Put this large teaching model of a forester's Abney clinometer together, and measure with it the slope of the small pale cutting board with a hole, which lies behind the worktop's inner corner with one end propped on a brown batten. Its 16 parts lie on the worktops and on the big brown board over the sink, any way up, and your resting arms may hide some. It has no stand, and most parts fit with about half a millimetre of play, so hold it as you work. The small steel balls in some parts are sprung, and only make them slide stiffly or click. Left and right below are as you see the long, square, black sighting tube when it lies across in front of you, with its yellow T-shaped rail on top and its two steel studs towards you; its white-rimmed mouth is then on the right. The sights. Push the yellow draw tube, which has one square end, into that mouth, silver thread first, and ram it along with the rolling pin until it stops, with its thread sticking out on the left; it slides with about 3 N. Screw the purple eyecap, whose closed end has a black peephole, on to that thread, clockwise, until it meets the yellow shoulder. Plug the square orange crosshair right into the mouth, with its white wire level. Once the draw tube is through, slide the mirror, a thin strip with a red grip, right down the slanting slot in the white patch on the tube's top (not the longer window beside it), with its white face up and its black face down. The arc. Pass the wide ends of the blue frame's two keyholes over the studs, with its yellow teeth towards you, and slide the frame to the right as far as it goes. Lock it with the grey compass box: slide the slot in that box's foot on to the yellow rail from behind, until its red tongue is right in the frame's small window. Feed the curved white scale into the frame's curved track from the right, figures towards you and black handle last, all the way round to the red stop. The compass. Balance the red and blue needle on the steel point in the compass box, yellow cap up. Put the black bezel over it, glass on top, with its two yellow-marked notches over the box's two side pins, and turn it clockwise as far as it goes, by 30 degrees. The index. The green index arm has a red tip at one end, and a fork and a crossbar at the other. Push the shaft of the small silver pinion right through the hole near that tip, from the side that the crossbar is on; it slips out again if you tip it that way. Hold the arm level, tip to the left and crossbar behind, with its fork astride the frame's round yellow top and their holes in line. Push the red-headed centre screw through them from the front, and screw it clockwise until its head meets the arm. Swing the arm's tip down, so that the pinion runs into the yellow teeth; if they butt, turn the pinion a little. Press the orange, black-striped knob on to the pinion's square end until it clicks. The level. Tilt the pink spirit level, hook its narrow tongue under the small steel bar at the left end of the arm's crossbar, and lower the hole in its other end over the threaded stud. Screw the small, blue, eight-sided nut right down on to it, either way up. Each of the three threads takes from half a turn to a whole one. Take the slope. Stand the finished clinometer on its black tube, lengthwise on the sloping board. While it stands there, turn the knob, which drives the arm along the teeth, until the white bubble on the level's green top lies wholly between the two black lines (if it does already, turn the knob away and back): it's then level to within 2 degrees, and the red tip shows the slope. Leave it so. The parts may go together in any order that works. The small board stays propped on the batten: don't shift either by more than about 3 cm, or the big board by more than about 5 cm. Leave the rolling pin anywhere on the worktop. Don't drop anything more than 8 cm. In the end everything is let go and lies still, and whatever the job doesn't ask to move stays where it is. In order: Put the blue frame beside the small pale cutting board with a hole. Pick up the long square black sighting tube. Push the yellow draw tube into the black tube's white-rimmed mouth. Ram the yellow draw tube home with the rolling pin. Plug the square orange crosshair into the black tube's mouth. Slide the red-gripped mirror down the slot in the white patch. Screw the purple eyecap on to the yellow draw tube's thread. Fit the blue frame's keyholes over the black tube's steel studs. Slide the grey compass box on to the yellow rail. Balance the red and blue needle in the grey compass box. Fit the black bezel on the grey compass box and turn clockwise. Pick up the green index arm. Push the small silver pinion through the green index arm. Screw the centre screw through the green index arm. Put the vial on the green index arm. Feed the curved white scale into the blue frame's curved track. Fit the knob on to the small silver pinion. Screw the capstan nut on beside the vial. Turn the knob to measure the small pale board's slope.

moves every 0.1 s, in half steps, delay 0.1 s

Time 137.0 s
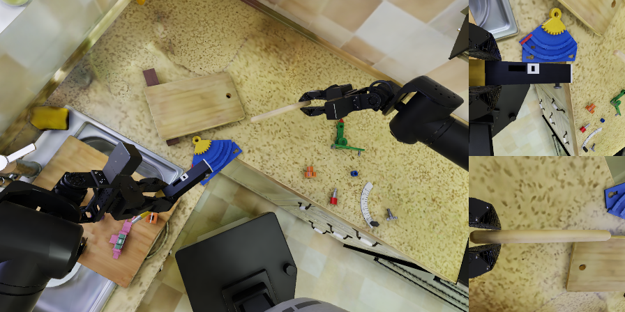C576 R580679331458587526469459586019e654593247 L481665256563577508556462426032e425597175

R528508509489506495490
R525508510489506495490
R520506506491504496490
R518506505491504499490
